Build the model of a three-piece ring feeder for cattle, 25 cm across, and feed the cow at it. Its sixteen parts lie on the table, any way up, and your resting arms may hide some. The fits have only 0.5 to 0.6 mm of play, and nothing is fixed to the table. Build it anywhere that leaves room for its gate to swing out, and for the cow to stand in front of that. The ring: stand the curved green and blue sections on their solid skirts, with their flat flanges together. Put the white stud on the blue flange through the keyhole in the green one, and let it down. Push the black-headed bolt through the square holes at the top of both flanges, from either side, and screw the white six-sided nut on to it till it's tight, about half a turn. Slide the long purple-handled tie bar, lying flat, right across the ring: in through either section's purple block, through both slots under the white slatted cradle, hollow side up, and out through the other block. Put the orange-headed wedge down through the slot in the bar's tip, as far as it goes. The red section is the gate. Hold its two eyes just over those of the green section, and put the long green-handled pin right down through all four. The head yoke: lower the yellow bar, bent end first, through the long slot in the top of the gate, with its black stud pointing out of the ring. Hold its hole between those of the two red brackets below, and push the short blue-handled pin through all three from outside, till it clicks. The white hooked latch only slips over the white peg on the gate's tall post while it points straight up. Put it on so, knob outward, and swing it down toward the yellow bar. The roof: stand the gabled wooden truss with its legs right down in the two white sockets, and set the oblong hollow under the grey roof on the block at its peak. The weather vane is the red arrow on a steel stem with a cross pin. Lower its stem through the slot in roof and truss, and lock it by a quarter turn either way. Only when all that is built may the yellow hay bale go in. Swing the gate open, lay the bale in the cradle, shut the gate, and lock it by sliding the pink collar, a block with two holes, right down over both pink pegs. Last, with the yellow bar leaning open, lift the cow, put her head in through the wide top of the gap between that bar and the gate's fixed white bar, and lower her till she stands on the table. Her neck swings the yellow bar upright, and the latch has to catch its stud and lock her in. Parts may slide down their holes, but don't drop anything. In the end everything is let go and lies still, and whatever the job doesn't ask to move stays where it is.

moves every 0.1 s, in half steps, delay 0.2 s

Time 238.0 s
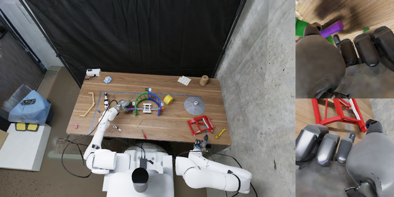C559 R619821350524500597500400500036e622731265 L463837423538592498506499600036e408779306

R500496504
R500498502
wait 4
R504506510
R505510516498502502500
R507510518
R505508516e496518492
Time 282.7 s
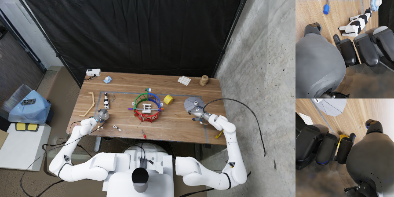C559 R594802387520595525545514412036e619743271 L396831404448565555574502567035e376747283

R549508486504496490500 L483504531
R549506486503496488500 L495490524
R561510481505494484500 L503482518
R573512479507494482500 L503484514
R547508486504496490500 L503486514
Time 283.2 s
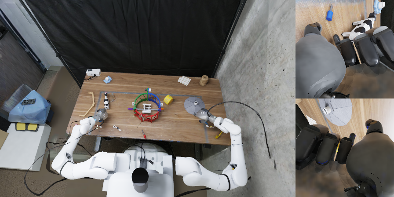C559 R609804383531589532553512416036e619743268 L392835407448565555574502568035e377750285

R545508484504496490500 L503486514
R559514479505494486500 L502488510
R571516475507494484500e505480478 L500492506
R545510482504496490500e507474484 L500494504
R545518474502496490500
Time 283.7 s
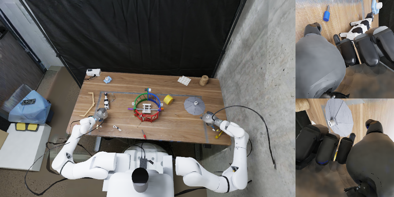C559 R624807379540583540559510420036e619743265 L393833409448565556574500568035e377750286

R555524469503494486500
R564530463505494486500
R541518474504496492500
R537524468502498492500
R542532462503496488500
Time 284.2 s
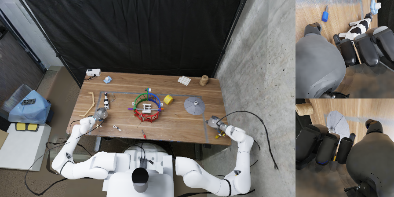C559 R635811373546577545564506424036e619741260 L393833409448564556574500568035e377750286

R550542452503494488500
R531528467502496492500
R529530467502498494500
R528530465502498492500
R530538459500500492500e497492478
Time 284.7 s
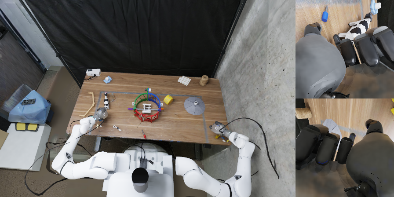C559 R644817366550570550568503427036e617741254 L393833409448564556574500568035e377750286

R523530467502498494500e499490484
R517530471
R513528475
R511524481
R509518486498500498500
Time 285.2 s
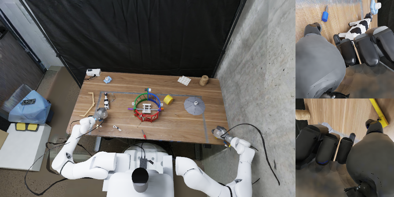C559 R650824359553567552569501428036e617740251 L393833409448564556574500568035e377750286

R509516488
R507516488500498498500
R507518486
R507516486
R506512490
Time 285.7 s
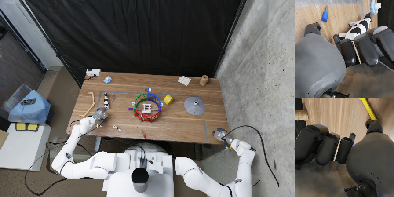C559 R652826357553566553570500429036e616740251 L393833409448564556574500568035e377750286

R502508494
R500506496
R502504496
R502504496
R502504498
R500502498
hold
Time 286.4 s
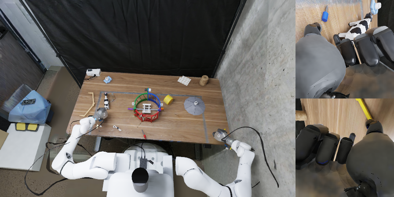C559 R652828356553567552570500429036e616741251 L393833409448564556574500568035e377750286

hold
hold
R500516498502500498491
R500534498502500498491
R498544494
R498536498
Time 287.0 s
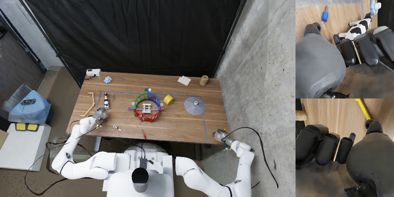C559 R652831356554566553570500429030e616742251 L393833409448564556574500568035e377750286

R498526500
R500520500
R500518500
R500516500e504496506
R498514502e504494506
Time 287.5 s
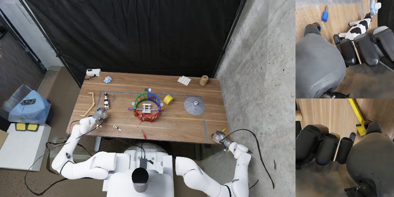C559 R652837355554566552570500429030e615744252 L393833409448564556574500568035e377750286

R500516498
R500518496
R500514500
R500506502500502500471
R500502502500502500471
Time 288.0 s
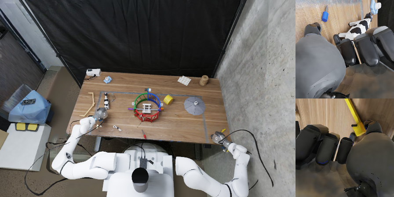C559 R652841355554566552570500429030e616744254 L393833409448564556574500568035e377750286

R498500502502500500486
R498498502502500500486
R498498502500500500486
hold
hold
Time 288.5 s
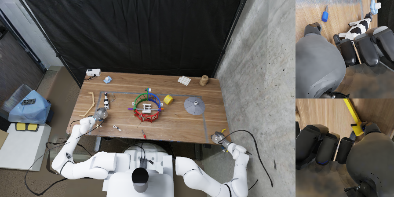C559 R652841355554566552569500428016e615744253 L393833409448564556574500568035e377750286

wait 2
R490476504
R478452507500498500490
R455458516502488500490
R439478519500482500490
R431490519498480500490e510476508
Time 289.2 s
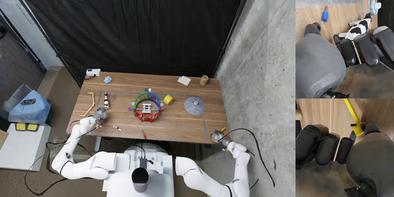C559 R648835357553565554571500430016e616742252 L393833409448564556574500568035e377750286

R429492521498474500490e515472517
R427500519498470498490
R439504515498474500490
R437502517498472500490
R433500521500470500490
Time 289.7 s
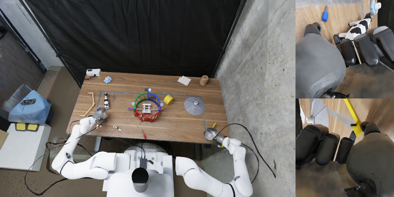C559 R631833362540566563585499447016e619737255 L393833409448564556574500568035e377750286

R447500518500476500490
R447502516500474500490e510484536
R439500521498470500490
R451502516498476500490
R453502516500476500490
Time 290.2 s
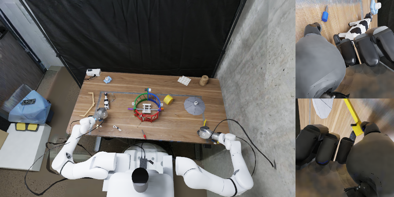C559 R616832367524566571595499469016e621734263 L393833409448564556574500568035e377750286

R441502517500472500490
R447500518498476498490
R447502518498478498490e499510532
R437502521500476500490e497518532
R435498523500478502490
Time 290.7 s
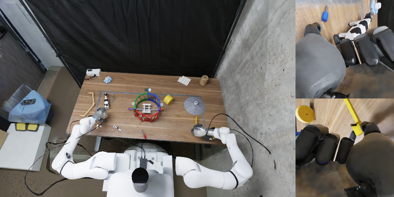C559 R604833371510567574599498489016e622732273 L393833409448564556574500568035e377750286

R447500520500482500490
R457504516500488500490e495528516
R462506512500492500490e492534508
R465502514500494502490
R476500511
